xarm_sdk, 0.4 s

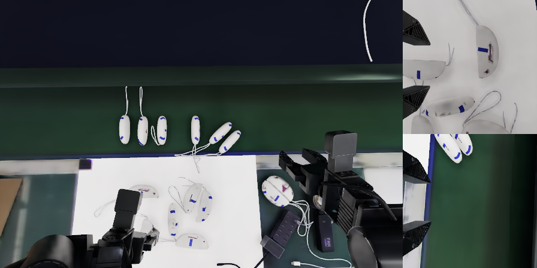R 229 -258 130, 49 4 -87, 8 -100 0, 57. L 24 180 75, 2 0 -100, -17 -99 -1, 62. Camera 165 19 752, 20 -3 -98, -2 -100 2
right.set_servo_cartesian([229.5, -258.1, 130.4, 179.9, -29.7, 4.7])
right.set_gripper_position(471)
left.set_servo_cartesian([23.9, 179.6, 74.6, -179.7, -0.8, -9.5])
left.set_gripper_position(513)

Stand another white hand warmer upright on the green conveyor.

right.set_servo_cartesian([229.5, -258.2, 130.5, 179.9, -29.6, 4.7])
right.set_gripper_position(474)
left.set_servo_cartesian([14.8, 176.3, 74.9, -180.1, -0.1, -9.9])
left.set_gripper_position(519)
